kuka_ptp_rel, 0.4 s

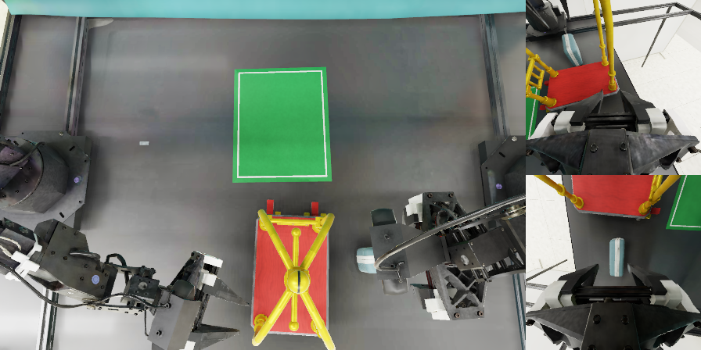R joints 24 -13 36 2 56 18, -131 -191 145, -11 17 -98, 99 9 -9, 60. L joints -37 10 44 -40 -29 26, -223 64 101, -24 -83 -50, -96 27 1, 35. Camera -134 3 680, 23 5 -97, 2 -100 -4

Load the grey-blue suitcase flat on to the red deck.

R: PTP_REL {A1 2.36, A2 5.54, A3 -4.31, A4 -3.30, A5 8.05, A6 3.70}
R: GRIP(61.3)
L: GRIP(36.4)
